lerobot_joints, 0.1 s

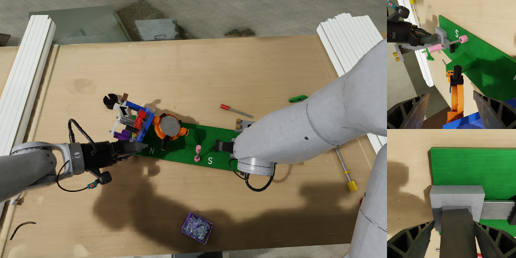R joints -140 83 105 -123 9 19 19, 382 -160 54, 40 -9 -91, 21 98 0, 41. L joints -51 -24 91 -114 42 -17 33, 367 149 150, 32 -84 -43, 12 49 -86, 49. Camera 101 15 757, 46 -2 -89, -5 -100 0
{"right_j1.pos": -140.1, "right_j2.pos": 82.8, "right_j3.pos": 105.2, "right_j4.pos": -123.0, "right_j5.pos": 8.5, "right_j6.pos": 19.3, "right_j7.pos": 19.1, "right_grip.pos": 49, "left_j1.pos": -50.6, "left_j2.pos": -24.4, "left_j3.pos": 90.8, "left_j4.pos": -113.5, "left_j5.pos": 42.1, "left_j6.pos": -17.4, "left_j7.pos": 33.0, "left_grip.pos": 59}

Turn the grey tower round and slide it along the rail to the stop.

{"right_j1.pos": -139.9, "right_j2.pos": 82.3, "right_j3.pos": 104.5, "right_j4.pos": -123.3, "right_j5.pos": 8.2, "right_j6.pos": 19.3, "right_j7.pos": 18.8, "right_grip.pos": 49, "left_j1.pos": -50.6, "left_j2.pos": -24.4, "left_j3.pos": 90.8, "left_j4.pos": -113.5, "left_j5.pos": 42.1, "left_j6.pos": -17.4, "left_j7.pos": 33.0, "left_grip.pos": 60}
